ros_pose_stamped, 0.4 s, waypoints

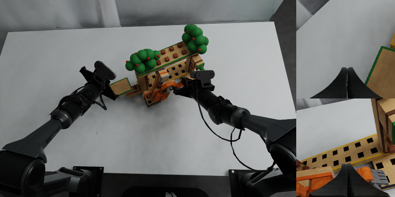R 365 -80 130, 74 43 -51, 25 -89 -39, 0. L 379 220 144, 72 -19 -67, -56 -73 -39, 0. Camera -2 -2 869, 37 8 -93, 2 -100 -8
right_pose: {position: {x: 0.3648, y: -0.0796, z: 0.1295}, orientation: {x: -0.869, y: -0.027, z: -0.434, w: 0.237}}
right_gripper: {position: 0.0000}
left_pose: {position: {x: 0.3788, y: 0.2203, z: 0.1439}, orientation: {x: -0.841, y: 0.360, z: -0.400, w: 0.061}}
left_gripper: {position: 0.0000}

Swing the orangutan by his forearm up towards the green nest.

right_pose: {position: {x: 0.3658, y: -0.0798, z: 0.1315}, orientation: {x: -0.866, y: -0.030, z: -0.439, w: 0.239}}
left_pose: {position: {x: 0.3837, y: 0.2255, z: 0.1392}, orientation: {x: -0.914, y: 0.289, z: -0.284, w: 0.005}}
